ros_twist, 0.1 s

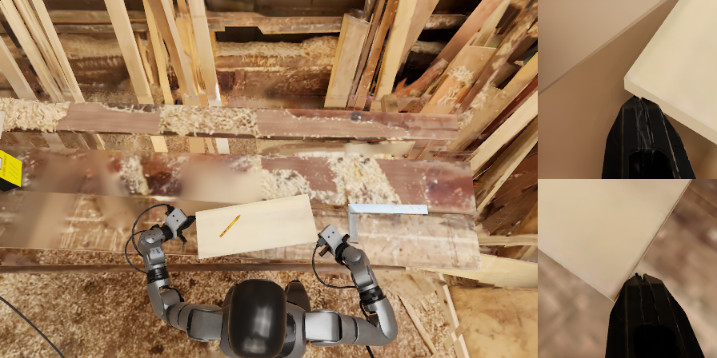R 260 -181 17, 53 49 -69, 70 -71 3, 0. L 308 253 11, 56 -60 -57, -73 -68 0, 0. Camera 75 -4 1100, 33 0 -94, 2 -100 1

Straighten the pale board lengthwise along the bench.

right_twist: {linear: {x: -0.019, y: 0.001, z: -0.001}, angular: {x: 0.02, y: 0.00, z: -0.08}}
right_gripper: {position: 0.000}
left_twist: {linear: {x: 0.022, y: -0.007, z: -0.001}, angular: {x: 0.01, y: 0.01, z: -0.12}}
left_gripper: {position: 0.000}
